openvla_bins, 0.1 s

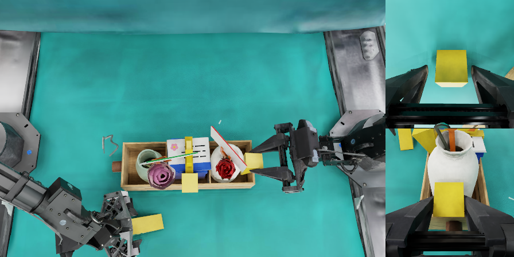R 142 78 751, -90 16 40, -3 -95 32, 36. L -137 236 767, 24 28 93, -20 -92 33, 55. Camera 827, 2 -33 -94

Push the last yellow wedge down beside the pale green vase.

128 129 130 128 128 128 88 128 128 128 128 128 128 197
